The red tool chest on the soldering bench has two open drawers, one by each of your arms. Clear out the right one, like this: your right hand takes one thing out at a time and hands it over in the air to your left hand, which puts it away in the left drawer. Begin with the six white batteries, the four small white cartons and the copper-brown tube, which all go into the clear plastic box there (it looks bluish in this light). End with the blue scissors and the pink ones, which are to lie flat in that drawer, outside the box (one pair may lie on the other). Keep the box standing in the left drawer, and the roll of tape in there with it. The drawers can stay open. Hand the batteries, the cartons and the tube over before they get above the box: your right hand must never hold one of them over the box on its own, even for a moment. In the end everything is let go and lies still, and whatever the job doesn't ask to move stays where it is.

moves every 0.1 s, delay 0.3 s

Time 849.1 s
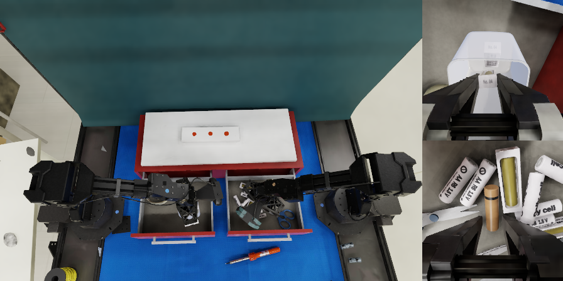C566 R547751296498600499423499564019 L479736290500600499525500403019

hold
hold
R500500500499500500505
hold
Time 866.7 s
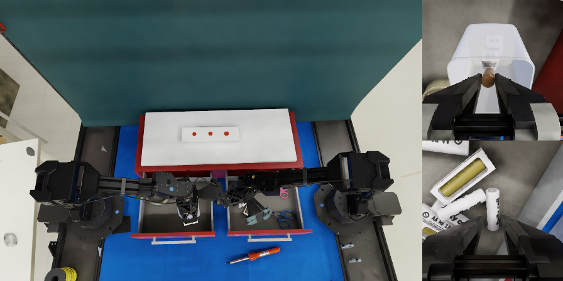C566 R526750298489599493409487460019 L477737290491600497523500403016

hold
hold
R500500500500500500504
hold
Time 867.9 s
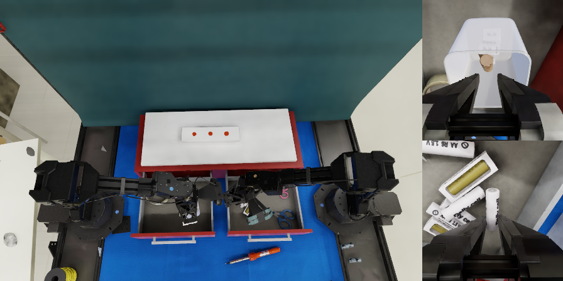C566 R527746298490599493407488464013 L476734290488599497523500403020

R494476496497520510500 L518472498500503485500
R494477495496520511500 L519476497500504484500
R494478496496520511500 L519477497501504483500
R494478496495520511500 L518479497501503484500
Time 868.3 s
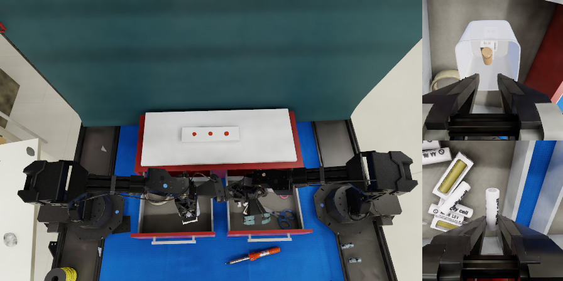C566 R525737297478597494403478489013 L479725290497600498522499403020

R495479495494520511500 L516481496501503485500
R494479495493520511500 L515483496501504485500
R494479496493520511500 L516482495501504485500
R494479496493519511500 L516483495501504485500
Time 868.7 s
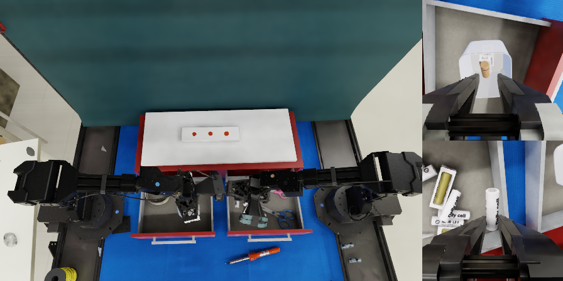C566 R524731296467594496406468515013 L485720291514599499520496402020

R494479496492519511500 L515483495501504485500
R494479495491518511500 L515482495502504484500
R494479496491518511500 L515482494502504484500
R494479495490518512500 L515483494502505485500
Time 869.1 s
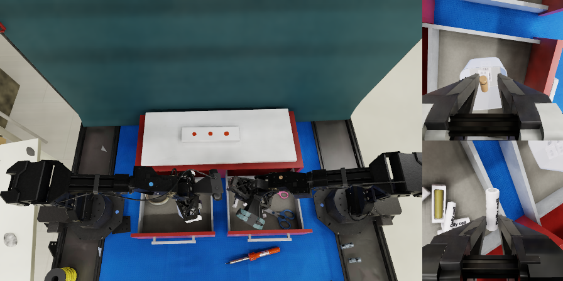C566 R523726295457590497417462541013 L490716291530596500517495402020

R494478495490517512500 L516482494502504485500
R494479496489517512500 L516482494502504485500
R494479496489517512500 L515483494501504485500
R493479496488516512500 L515482494501504485500
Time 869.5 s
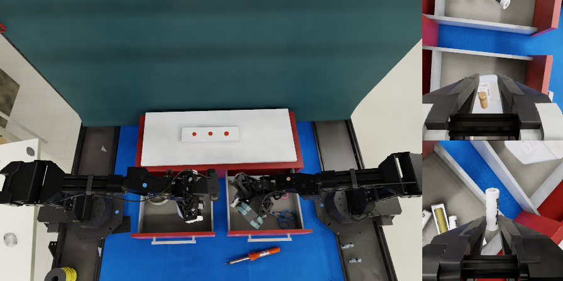C566 R522721293447585498434460563013 L495712291545589501513495401020

R494478495488516512500 L515482495501503485500
R494478495487515512500 L515482495502503485500
R494478495486515512500 L515482494502503485500
R494479496486515512500 L515481493502503485500
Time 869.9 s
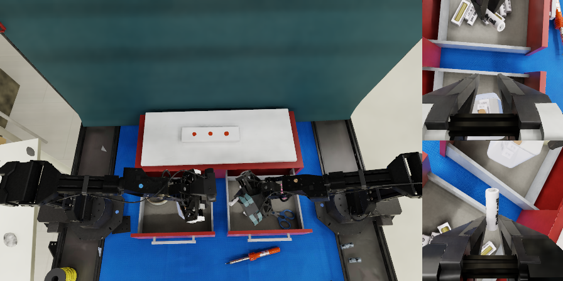C566 R521716292437578498454464581012 L500708290558581502509495401020

R493479496486514512500 L515481494502503484500
R494479496486513512500 L515481494503503484500
R494478496485513512500 L515481494503503484500
R494478495484513512500 L515480493502503485500
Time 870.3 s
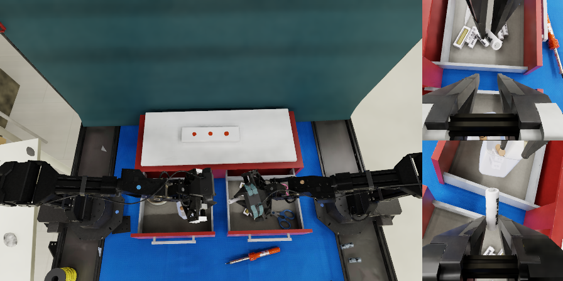C566 R520711291429570499475476594012 L505704290570571502507496400020

R494478495484512512500 L515480493502503485500
R495484497490507508500 L510485494501502489500
R497490498497502505500 L505491495501502494500
R497492499500500503500 L503495495500502497500
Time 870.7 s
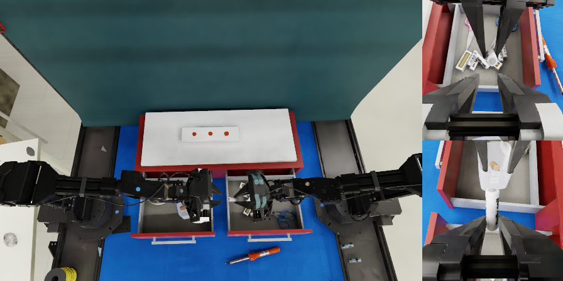C566 R520707290422563499492492599012 L509700290580560503505499400020

R497493498 L501496495
R497493499 L502496495
R497493499 L502495495
R497494499 L501496496
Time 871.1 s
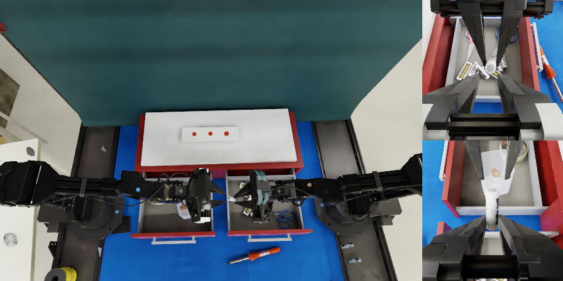C566 R519704289419559499499500600012 L511697290584554503504500400020

R498495499 L501496497
R498496499 L501497499
R498497500 L500498499
R498497500 L501497500
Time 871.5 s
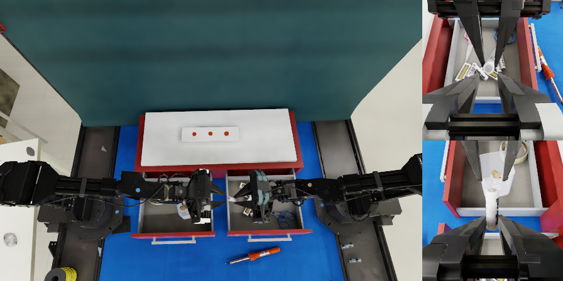C566 R519704289419558499499500600012 L512697289585553502503500400020

R499498500
R499498500 L500498500
L500498500
hold
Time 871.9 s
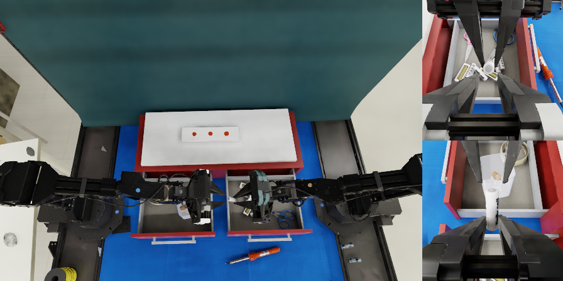C566 R519703289418557499498500600012 L512697289585553502503500400020

hold
hold
L503500500500500500506
L506501500500500500506
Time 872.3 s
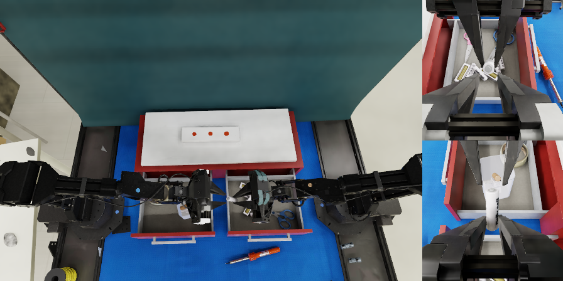C566 R518703289418557499498500600012 L512697289585553502503500400020

L507502500
L508506500
L508508500
L508507500
L508507500
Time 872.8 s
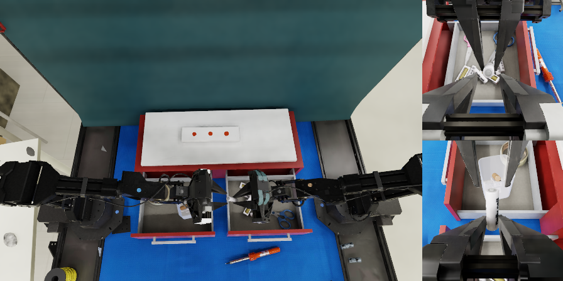C566 R518703289418557499498500600012 L513696289585552502503500400025

L509507500
L508507500
L505506500
L503504500
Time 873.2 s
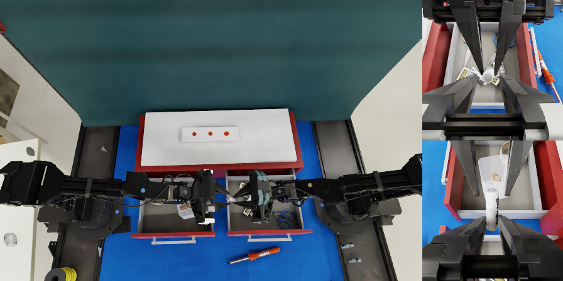C566 R518703289418557499498500600012 L515698289585552502503500400025

L502504500
L502504500
L502504500
L501503500
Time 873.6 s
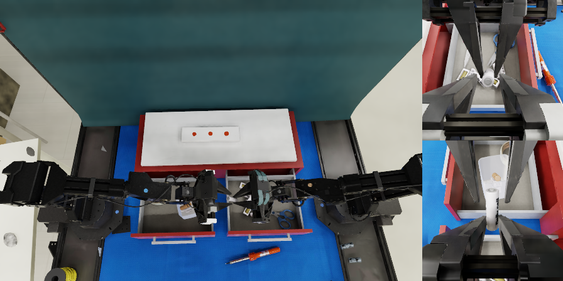C566 R518703289418557499498500600012 L516698289585552502503500400025

L501501500
hold
hold
hold
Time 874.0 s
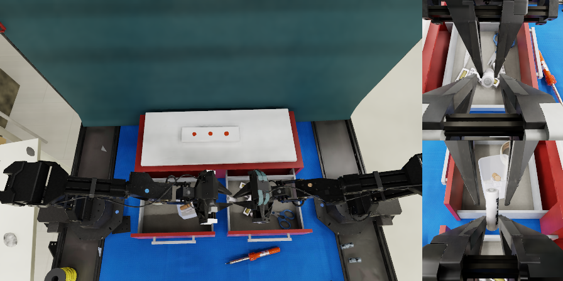C566 R518703289418557499498500600012 L517699289585553502503500400025

hold
L500500500500500500483
L500500500500499500483
L500500500500500500491
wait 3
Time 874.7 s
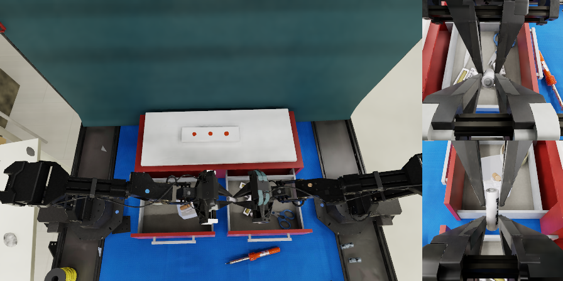C566 R518703289418557499498500600012 L517699289585553502503500400014

L500500501500499500504
hold
hold
hold
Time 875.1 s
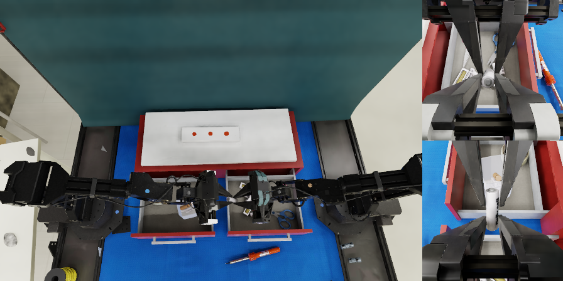C566 R518703289418557499498500600012 L517699289585553502503500400014

hold
R500500501500500500514
R500501501500500500513
R500500501500500500509
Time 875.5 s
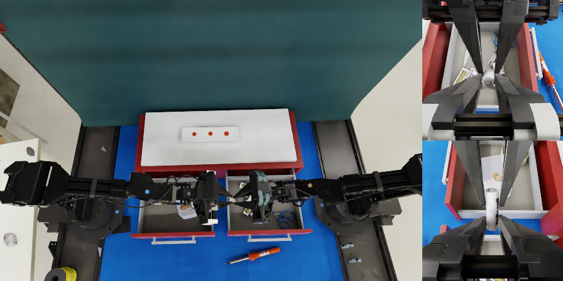C566 R518703289418557499498500600012 L517699289585553502503500400014

hold
hold
hold
R505504501501500499500 L495498500500500501500
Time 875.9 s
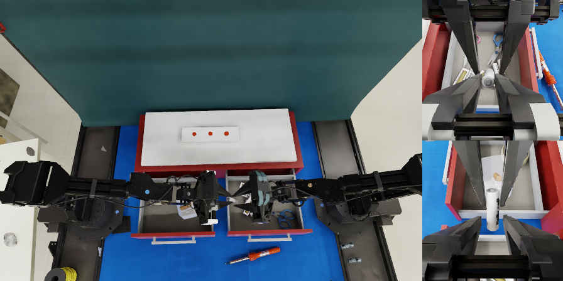C566 R518703288418557498498500600025 L517699289585553503503500400014

R510508501501499498500 L489496501500500502500
R515514503505496491500 L481498500499500509500
R517520505509494485500 L474501501498499515500
R517522506511492482500 L472506501497498520500
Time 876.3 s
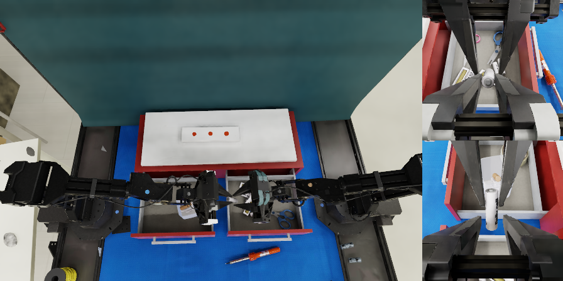C566 R519703289418557499498499600025 L516700289584553503503500400014

R513518506511491482500 L474503502497498520500
R511517506511490481500 L475503502497498520500
R511519506510489480500 L476503503497497519500
R512520507509488480500 L476504504498496519500
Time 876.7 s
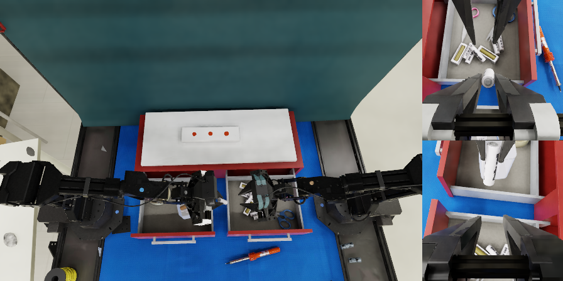C566 R524708291428569499489489599025 L508702288572569502505497400014

R512520507508488480500 L476505504498496520500
R512520507506489480500 L476508504498496521500
R512519506506488480500 L476509504498496521500
R513519506505487480500 L476509504498496521500
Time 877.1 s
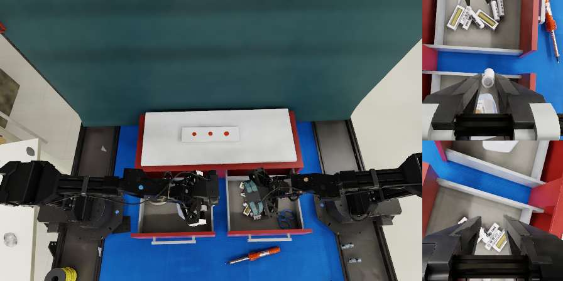C566 R528712293444583501471479593025 L500704287554584500508495400014

R513519506504487480500 L476509504498496521500
R513520506503487480500 L476509504499495522500
R514520506502486480500 L476510504499495522500
R514522506501486480500 L475511503499495522500
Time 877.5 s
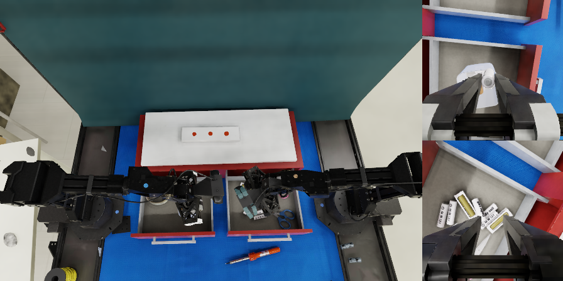C566 R532718296464593501452480585025 L491707288531595499513495401014

R514523506500486481500 L475512504499495521500
R510517503500491487500 L484507504499497514500
R506516502499496492500 L490509503500498508500
R504517500499498495500 L494510503500498505500
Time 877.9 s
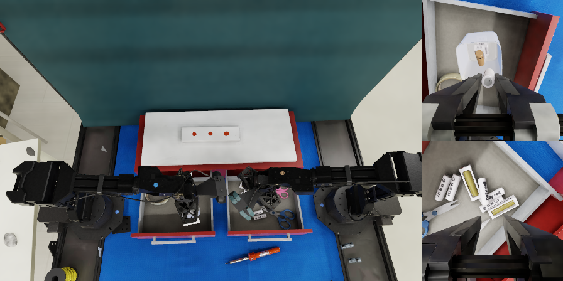C566 R536724298485599500434490574025 L483711288505600498519497402014

R504518500499498495500 L494511502500498504500
R504517499499498496500 L493512502500499504500
R505516499499498496500 L493512502500499504500
R506515499500499496500 L493511502500499504500
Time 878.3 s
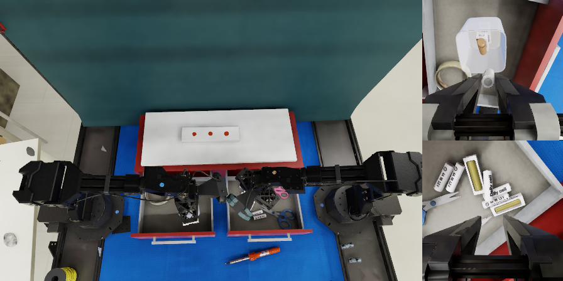C566 R537728299493600499429496570025 L480713288496600498522499402014

R508515499499499495500 L493510502499499504500
R508515498499499496500 L493510502499499504500
R507515499499499496500 L493510502500499504500
R507512499499499496500 L494507502
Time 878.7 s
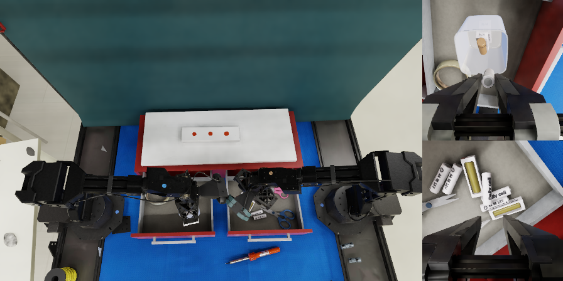C566 R536731299494600499427496569025 L480716288493600498522499402014

R507509498499500497500 L495505502
R507507498 L495504501
R507507498499500497500 L495503502
R507506498499500497500 L495503502
